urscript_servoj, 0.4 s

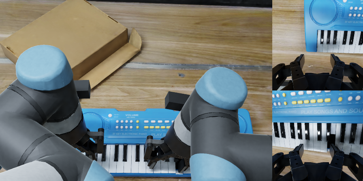R joints -182 -78 128 -140 -76 -3, 446 -72 50, 0 24 -97, 2 -97 -24, 57. L joints -213 -85 127 -133 -91 -37, 434 121 92, 0 -3 -100, 7 -100 3, 57. Camera 86 -22 794, 60 3 -80, 5 -100 0
servoj([-3.1740, -1.3562, 2.2322, -2.4396, -1.3307, -0.0512]) # right
rq_move(83) # right
servoj([-3.7145, -1.4776, 2.2152, -2.3292, -1.5962, -0.6445]) # left
rq_move(83) # left

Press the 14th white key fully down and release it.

servoj([-3.1733, -1.3637, 2.2329, -2.4307, -1.3308, -0.0500]) # right
rq_move(82) # left
